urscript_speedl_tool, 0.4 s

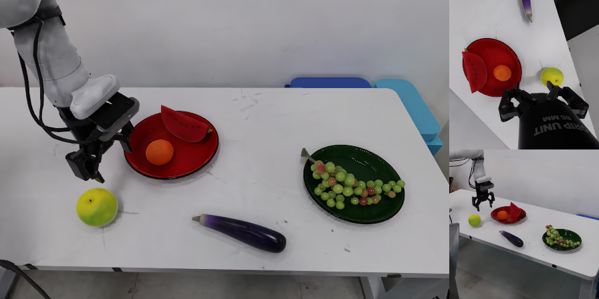R -248 510 408, 4 100 4, -47 5 -88, 83. Camera 611, -1 75 66, 100 2 0

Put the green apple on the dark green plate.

speedl(in_tool([-0.009, 0.090, -0.004, -0.07, -0.02, 0.01]), a=5)
rq_move(0)
